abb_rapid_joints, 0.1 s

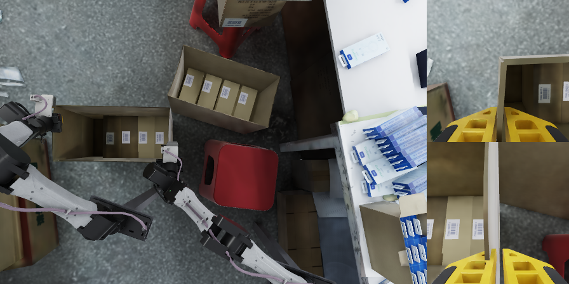R joints 74 187 141 -12 32 46, 251 260 -224, 63 31 -71, 35 -93 -10, 4. L joints 65 147 77 -2 13 46, 222 713 -173, 32 20 -93, 32 -94 -9, 4. Camera 271 122 848, 7 -1 -100, 34 -94 4
T_ROB_R: MoveAbsJ [74.1,186.6,141.5,-11.8,31.6,46.3], vmax, fine, tool0;
T_ROB_R: g_MoveTo 4.0;
T_ROB_L: MoveAbsJ [65.1,147.1,77.2,-1.6,12.6,45.5], vmax, fine, tool0;
T_ROB_L: g_MoveTo 4.2;

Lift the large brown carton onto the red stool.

T_ROB_R: MoveAbsJ [74.0,185.0,140.1,-12.1,31.2,45.9], vmax, fine, tool0;
T_ROB_R: g_MoveTo 0.0;
T_ROB_L: MoveAbsJ [65.2,146.7,77.0,-2.0,12.1,45.2], vmax, fine, tool0;
T_ROB_L: g_MoveTo 0.0;
